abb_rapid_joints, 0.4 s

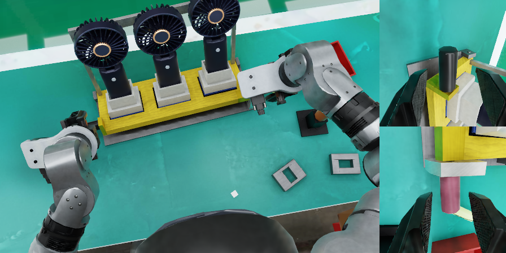R joints -54 -54 47 12 -7 21 68, 319 -177 54, 15 19 -97, 98 7 17, 34. L joints -20 35 -18 -27 -111 -38 84, 296 184 76, 53 4 -85, 84 8 53, 47. Camera 98 16 731, 24 -4 -97, -17 -99 0
T_ROB_R: MoveAbsJ [-53.6,-54.4,47.4,11.7,-7.0,20.8,67.8], vmax, fine, tool0;
T_ROB_R: g_MoveTo 34.4;
T_ROB_L: MoveAbsJ [-20.0,35.1,-17.6,-26.8,-111.3,-37.6,83.7], vmax, fine, tool0;
T_ROB_L: g_MoveTo 47.3;

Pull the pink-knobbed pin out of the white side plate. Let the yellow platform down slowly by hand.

T_ROB_R: MoveAbsJ [-53.4,-53.7,48.1,12.4,-7.7,20.6,67.2], vmax, fine, tool0;
T_ROB_R: g_MoveTo 35.4;
T_ROB_L: MoveAbsJ [-18.8,29.9,-13.4,-21.0,-109.2,-29.8,81.4], vmax, fine, tool0;
T_ROB_L: g_MoveTo 48.3;
